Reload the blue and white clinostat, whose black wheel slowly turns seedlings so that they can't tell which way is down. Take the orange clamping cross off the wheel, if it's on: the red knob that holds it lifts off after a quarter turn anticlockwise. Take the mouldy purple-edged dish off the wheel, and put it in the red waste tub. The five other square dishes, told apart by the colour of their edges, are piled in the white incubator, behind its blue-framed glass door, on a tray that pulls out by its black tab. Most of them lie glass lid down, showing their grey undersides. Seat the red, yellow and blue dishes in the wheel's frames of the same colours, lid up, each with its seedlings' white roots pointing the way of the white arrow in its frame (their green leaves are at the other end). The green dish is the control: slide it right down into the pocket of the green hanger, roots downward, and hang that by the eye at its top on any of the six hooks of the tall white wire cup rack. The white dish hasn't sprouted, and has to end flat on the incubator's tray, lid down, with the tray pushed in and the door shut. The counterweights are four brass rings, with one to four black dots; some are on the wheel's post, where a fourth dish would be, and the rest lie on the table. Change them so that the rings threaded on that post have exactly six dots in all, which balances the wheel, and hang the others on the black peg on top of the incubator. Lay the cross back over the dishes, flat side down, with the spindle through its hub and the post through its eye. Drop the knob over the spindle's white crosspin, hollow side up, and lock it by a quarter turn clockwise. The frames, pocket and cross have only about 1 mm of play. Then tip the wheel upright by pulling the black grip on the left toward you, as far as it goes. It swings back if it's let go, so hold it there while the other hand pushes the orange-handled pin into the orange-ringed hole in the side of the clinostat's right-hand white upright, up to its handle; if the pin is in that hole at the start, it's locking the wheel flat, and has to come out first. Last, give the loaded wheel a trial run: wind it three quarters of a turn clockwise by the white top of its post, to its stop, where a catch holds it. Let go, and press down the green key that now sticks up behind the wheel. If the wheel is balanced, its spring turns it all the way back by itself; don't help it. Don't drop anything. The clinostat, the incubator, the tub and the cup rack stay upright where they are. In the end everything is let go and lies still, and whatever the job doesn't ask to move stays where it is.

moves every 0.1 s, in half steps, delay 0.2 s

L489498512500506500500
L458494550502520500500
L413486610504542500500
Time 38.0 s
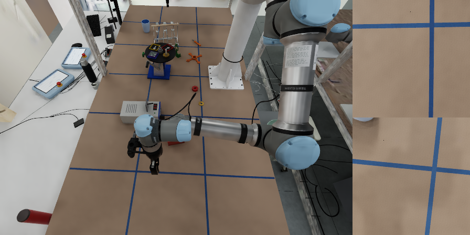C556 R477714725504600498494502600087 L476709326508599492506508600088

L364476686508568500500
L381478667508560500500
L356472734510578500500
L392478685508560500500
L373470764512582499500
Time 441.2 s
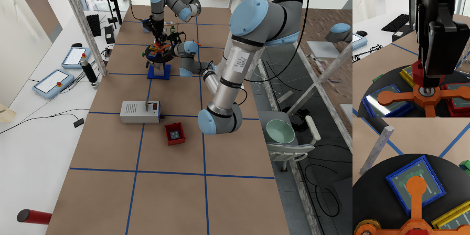C556 R467695542499600500435499576046 L479696521452557566581500559032

R500512502 L491514514500500500478
R500508502 L491512514500500500479
R500508502 L491512514500500500493
R502508502 L491512514
R502510502 L491512512
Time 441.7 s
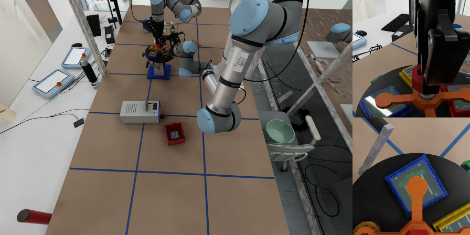C556 R467696542499600500435499576046 L478697523452558566581500559000

R502508502 L492510510
R500506500 L492510510
R500506500 L492510510
R500504500 L492510510
R500504500 L492508510
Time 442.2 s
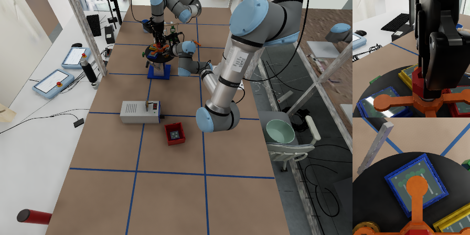C556 R468697542500600500435499576046 L477699524452558566581501559000

R500504500 L494508508
R500504500 L496506506
L496506506
R500504500 L496506506
L496506506
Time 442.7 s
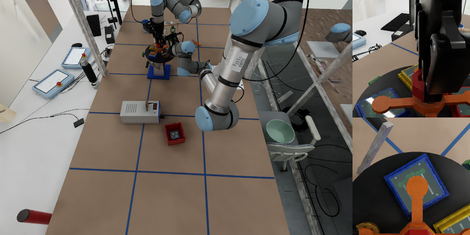C556 R468698542500600500435500576046 L476700526452558566581501559000

L496506506
R500502500 L496506506
L496506506
R500502500 L496506506
L496506506
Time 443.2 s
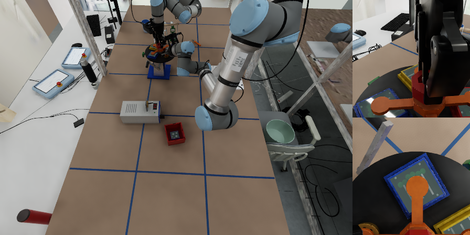C556 R468699542500600500435500576046 L475700526452558566581501559000

R500504500 L496506504
R500506500 L498504504
R500506500 L498504502
R500504500
hold
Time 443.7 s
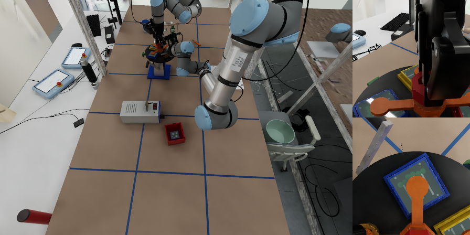C556 R468699542500600500435500576046 L475701527452558566581501559000

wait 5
R500502500
R500504500
R500506500
R500508500
R500506500
R500506500
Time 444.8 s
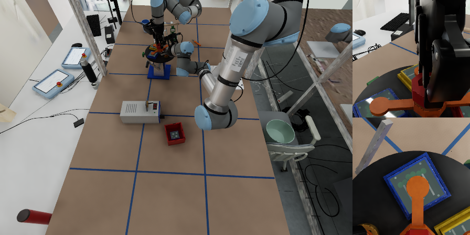C556 R468700542500600500435500576046 L475701527452557566581500559000

R500506500
R500508500
R500508500
R500508500
R500506500
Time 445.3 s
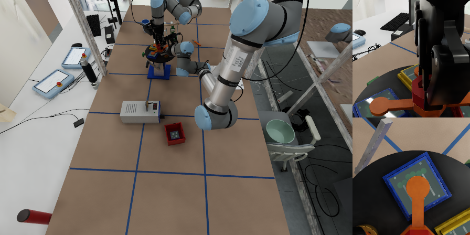C556 R468701542500600500435500576046 L475701527452558566581500559000

hold
hold
hold
R500500500500538500490
R500500500500574500490
R500500500500610500490
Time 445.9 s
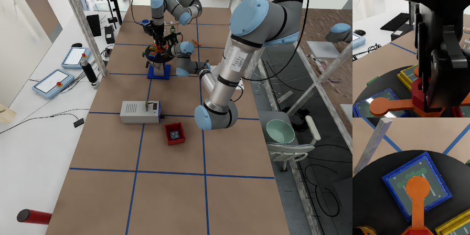C556 R468702542500600500436499577046 L475701527452558566581500559000

R500500500500632500490
R500500500498646500490
R502502500498652500490
R500500500498654500490
R500500500498654500490
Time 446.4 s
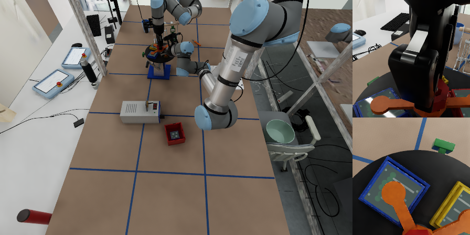C556 R468702542500600501492499600046 L475701527452557566581501559000

R500500500500656498490
R500502500500656498490
R500500500500618500490
R500502498500580500490
R500500498500546500490
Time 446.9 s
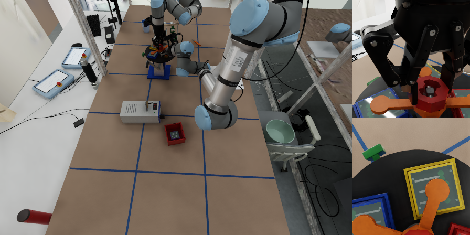C556 R468702542500600500567500574046 L475701527452557566581500559000

R500500498500522500490
R500500498500510500490
hold
hold
hold
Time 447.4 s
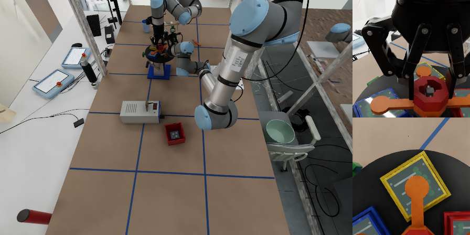C556 R468702542500600501580500560046 L475701527452557566581500559000

hold
R500500498498500500516
R500500496498500500516
R500500496498500500516
R500500496500500500516
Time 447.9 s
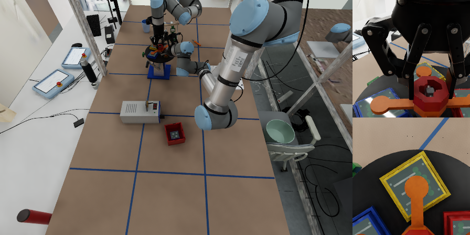C556 R468702542500600501580500560046 L475701527452557566581500559000

R500502498500500500512
hold
hold
hold
hold
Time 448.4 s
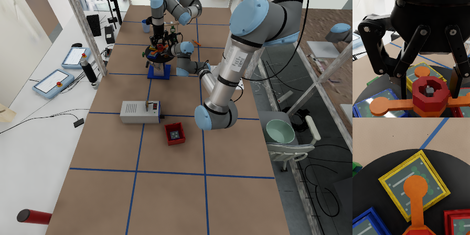C556 R468702542500600500580500560062 L475701527452557566581500559000

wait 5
R500488500 L506492492
R500478500 L511486486
R500470502 L517480477
R498462502 L521474473
R496458502 L523472469
R498456502 L525472469
R498466502 L519478477
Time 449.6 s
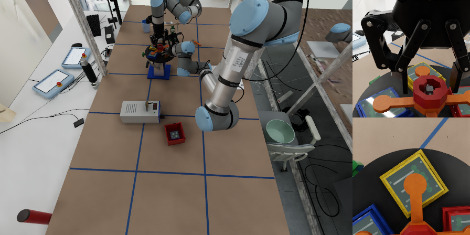C556 R468699541500600500580500560062 L477699524452558566581501559000

R498476502 L513486483
R498484502 L508492492
R498490502 L506496496
R498494502 L504498498
R498498502
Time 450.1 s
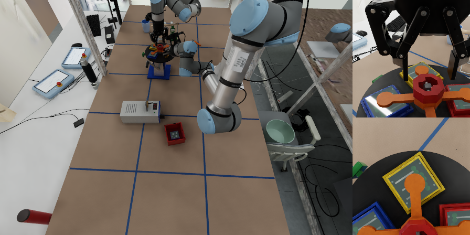C556 R468695541500600500580500560062 L479696521452558566581501559000

hold
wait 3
R508502510
R533500535498504502500
R569498569498506502500
R604492604496510504500
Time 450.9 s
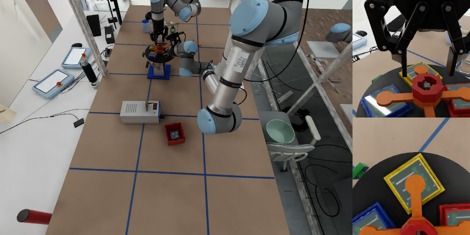C556 R468694542500600500580500560062 L479696521452558566581500559000

R631486625496510504500
R638478628496512504500
R617478611496510502500
R583484579498506502500
R552490548
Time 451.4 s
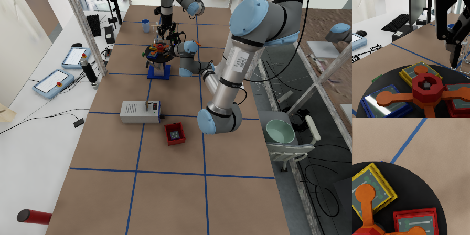C556 R484692558497600498583504556062 L479696521452558566581500559000

R529496525
R516500511
R508502506
R506502502
hold
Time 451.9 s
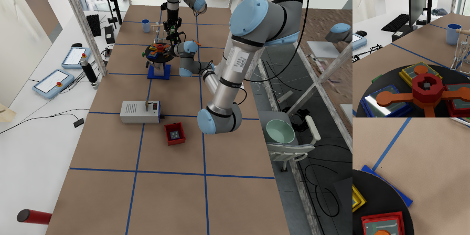C556 R490690564497600497584504555062 L479696521452557566581500559000

hold
hold
hold
hold
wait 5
R506512506
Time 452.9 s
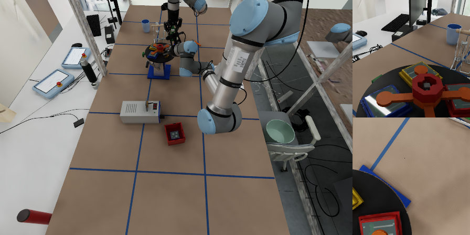C556 R491690564497600497584504555062 L479696521452557566581500559000

R529550521506502500500
R566604543514504497500
R611662573524506499500
R659710605532506501500
R636674592528504501500
R667686617532502505500
R626632591524500505500
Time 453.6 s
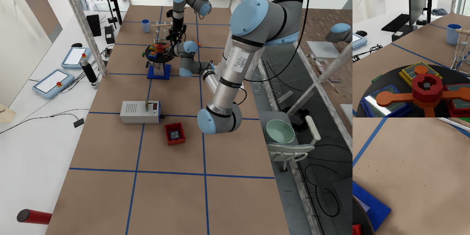C556 R504711573497600508585498553062 L479696521452557566581500559000

R659646619528498509500
R687650650533494513500
R656618628526494511500
R673612651527490515500
R673592663525486519500
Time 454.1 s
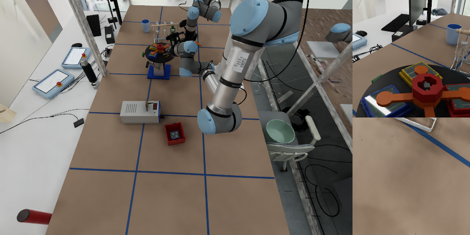C556 R528734591493597523585493553062 L479696521452557566581500559000

R636566632519486517500
R634552638517484519500
R620532635513482521500
R610520629511480522500
R591508614507480520500
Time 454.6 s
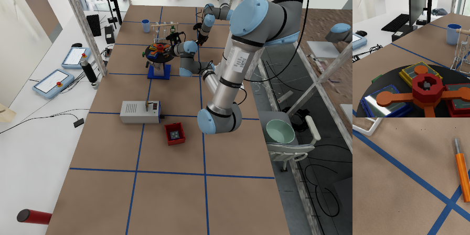C556 R551746612483593533582495558062 L479696521452557566581500559000

R566500585505484516500
R540496556502488510500
R521494533500494506500
R511496518
R504496508
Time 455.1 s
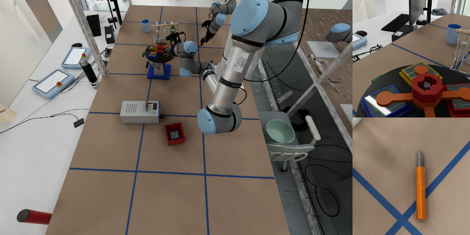C556 R562748625473590534577499564062 L479696521452557566581500559000

R502498504
hold
hold
hold
hold
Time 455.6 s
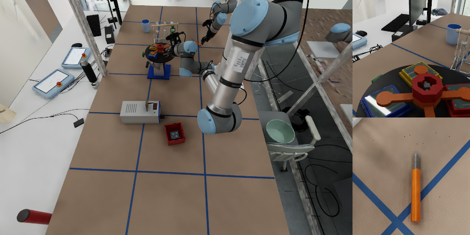C556 R562747626472590533576500564062 L479696521452557566581500559000

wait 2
R492506508500500500474
R487512515500500500474
R479518523500502500474
R481518523
R477522527502502500490
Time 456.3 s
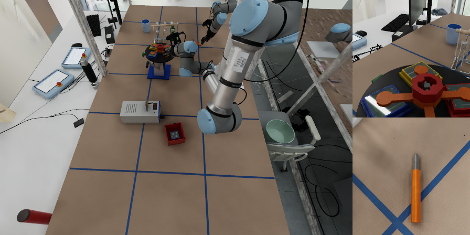C556 R562748627472590533576500564046 L479696521452557566581500559000

R477522527
R473524531
R477522527
R477522527500502500500
R477522527
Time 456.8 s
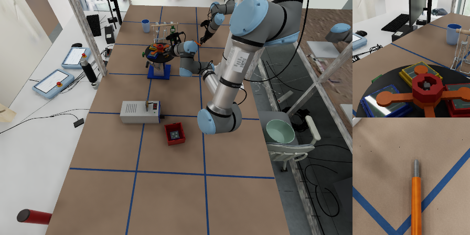C556 R558751631472590534577500564036 L479696521452557566581500559000

R477522529
R477522527500504500500
R481524523
R483526519
R487524517
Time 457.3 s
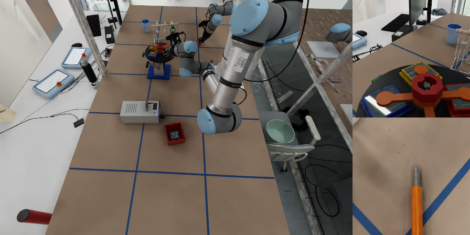C556 R555754635473590534578500563036 L479696521452557566581500559000

R489524514
R491522512
R492522510
R494520508
R494516506
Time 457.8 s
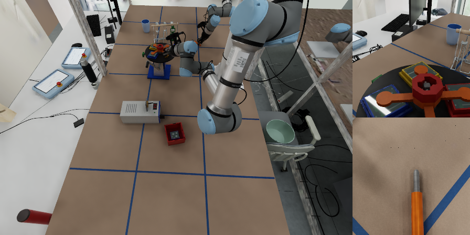C556 R554757637473590534578500562036 L479696521452557566581500559000

R496510502
R498506500
R498504500
R498504500500500500464
R498502500500500500464
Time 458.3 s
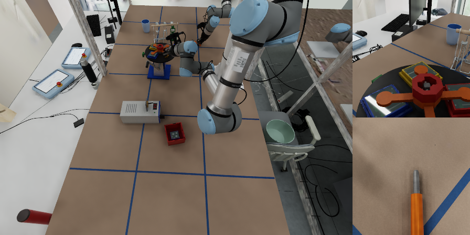C556 R553759637473590534578500562036 L479696521452557566581500559000

R498502500500500500464
hold
R500500500500500500479
R500500500500500500486
R500500500500500500486
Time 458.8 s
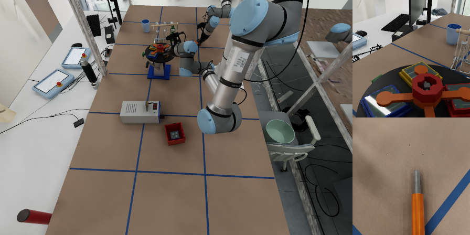C556 R553759637473590534578500562014 L479696521452557566581500559000

R500500500500500500486
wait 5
R500494500
R500488500
R500476500
R500464500
R500456502
R500464502
R500474502
R502484502
